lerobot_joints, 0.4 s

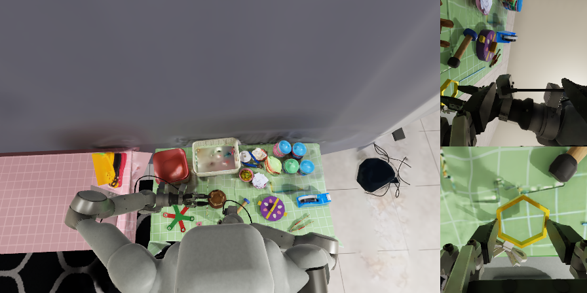R joints -55 61 -41 101 97 -14 70, 181 -24 43, 5 6 -100, -8 -99 -6, 58. L joints 6 -45 100 -73 -129 27 60, 285 57 211, -5 -99 -16, 23 -17 96, 74. Camera 69 -4 1486, 36 0 -93, -4 -100 -1
{"right_j1.pos": -55.3, "right_j2.pos": 61.4, "right_j3.pos": -40.5, "right_j4.pos": 100.7, "right_j5.pos": 97.2, "right_j6.pos": -13.9, "right_j7.pos": 70.1, "right_grip.pos": 58, "left_j1.pos": 5.6, "left_j2.pos": -45.2, "left_j3.pos": 99.6, "left_j4.pos": -72.7, "left_j5.pos": -128.7, "left_j6.pos": 27.3, "left_j7.pos": 59.9, "left_grip.pos": 74}

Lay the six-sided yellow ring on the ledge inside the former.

{"right_j1.pos": -58.3, "right_j2.pos": 49.4, "right_j3.pos": -41.0, "right_j4.pos": 108.9, "right_j5.pos": 88.3, "right_j6.pos": -10.0, "right_j7.pos": 49.3, "right_grip.pos": 17, "left_j1.pos": 4.9, "left_j2.pos": -45.5, "left_j3.pos": 100.8, "left_j4.pos": -72.7, "left_j5.pos": -128.9, "left_j6.pos": 26.9, "left_j7.pos": 60.1, "left_grip.pos": 73}
